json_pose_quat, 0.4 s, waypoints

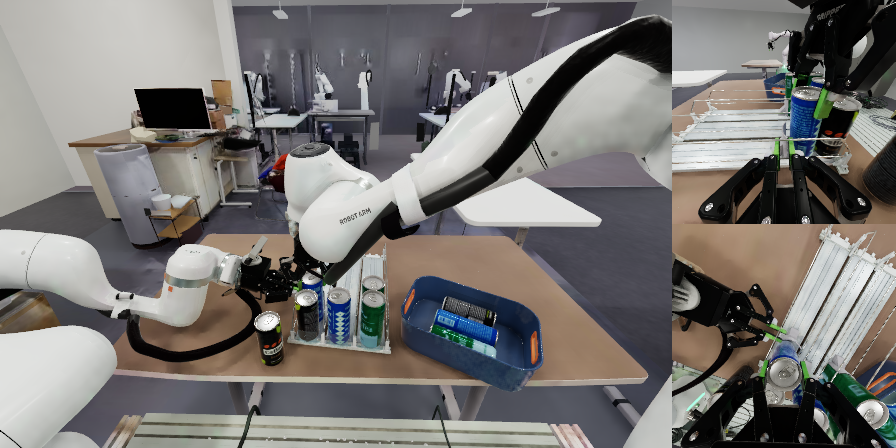R 369 84 127, 19 6 -98, 32 -95 0, 54. L 411 114 64, -13 -97 -21, -99 13 1, 13. Camera -155 7 569, 88 3 -47, 3 -100 -1
{"right": {"position": [0.369, 0.084, 0.127], "rotation": [0.015, -0.981, -0.162, -0.102], "gripper": 0.054}, "left": {"position": [0.411, 0.114, 0.064], "rotation": [0.473, 0.517, -0.583, 0.412], "gripper": 0.013}}

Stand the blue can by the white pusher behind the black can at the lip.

{"right": {"rotation": [0.015, -0.982, -0.160, -0.103], "gripper": 0.014}, "left": {"position": [0.408, 0.128, 0.065], "rotation": [0.473, 0.516, -0.581, 0.416], "gripper": 0.012}}
